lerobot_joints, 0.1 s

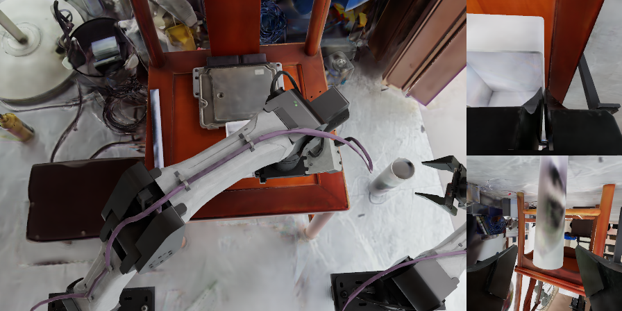R joints -60 191 137 -66 -38 41, 281 -521 178, 32 65 -68, -92 39 -6, 87. L joints -57 128 115 -78 -2 31, 237 -46 514, 2 3 -100, -100 -3 -2, 2. Camera 13 3 1274, 32 0 -95, -7 -100 -2
{"right_j1.pos": -59.5, "right_j2.pos": 191.1, "right_j3.pos": 136.9, "right_j4.pos": -66.3, "right_j5.pos": -37.6, "right_j6.pos": 41.3, "right_grip.pos": 100, "left_j1.pos": -57.2, "left_j2.pos": 128.2, "left_j3.pos": 115.1, "left_j4.pos": -77.6, "left_j5.pos": -1.8, "left_j6.pos": 31.1, "left_grip.pos": 2}

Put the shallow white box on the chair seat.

{"right_j1.pos": -59.3, "right_j2.pos": 191.9, "right_j3.pos": 137.1, "right_j4.pos": -69.6, "right_j5.pos": -39.0, "right_j6.pos": 42.0, "right_grip.pos": 100, "left_j1.pos": -57.5, "left_j2.pos": 131.7, "left_j3.pos": 111.2, "left_j4.pos": -72.4, "left_j5.pos": -2.0, "left_j6.pos": 32.3, "left_grip.pos": 0}
